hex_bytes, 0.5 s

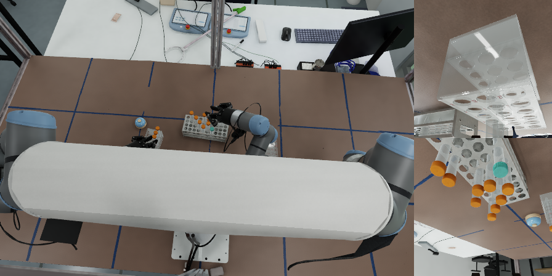R 18 1124 655, -65 54 53, -63 0 -77, 36. L -277 1288 578, 50 58 64, -80 1 61, 29. Camera 1394, 0 91 42, 100 0 0

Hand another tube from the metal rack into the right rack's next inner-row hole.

7FA7FB80680080280096970D801715840C1E856ABA
